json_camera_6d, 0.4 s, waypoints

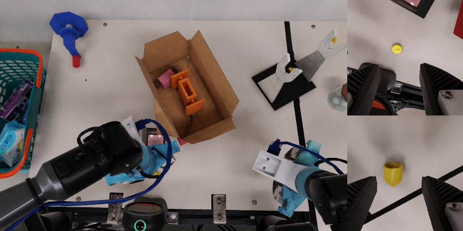R 273 137 599, 12 8 99, 40 -92 3, 58. L -51 133 590, 16 33 93, 90 -44 0, 50. Camera 700, -1 -27 -96
{"right": {"position": [0.273, 0.137, 0.599], "rotation": [-0.910, -0.391, 0.137, 0.398, -0.917, 0.027], "gripper": 0.058}, "left": {"position": [-0.051, 0.133, 0.590], "rotation": [-0.406, -0.836, 0.368, 0.900, -0.437, 0.001], "gripper": 0.050}}

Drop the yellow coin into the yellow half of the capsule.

{"right": {"position": [0.274, 0.137, 0.599], "rotation": [-0.910, -0.391, 0.135, 0.397, -0.917, 0.022], "gripper": 0.058}, "left": {"position": [-0.054, 0.138, 0.604], "rotation": [-0.481, -0.784, 0.393, 0.864, -0.499, 0.062], "gripper": 0.051}}
